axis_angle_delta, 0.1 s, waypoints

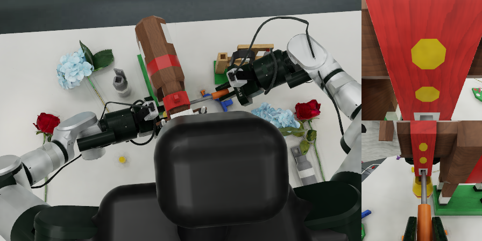R 347 -115 206, -20 85 -49, 97 23 0, 18. L 311 31 178, 22 -96 -17, -97 -23 1, 22. Camera 60 26 1192, 22 -2 -98, -8 -100 0

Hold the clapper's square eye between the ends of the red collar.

right position: -0.3 0.7 -0.1; rotation: -0.38 -0.41 0.83 0.8; gripper: 0.0
left position: 0.0 0.0 0.0; rotation: 0.54 -0.80 -0.26 0.7; gripper: 0.0
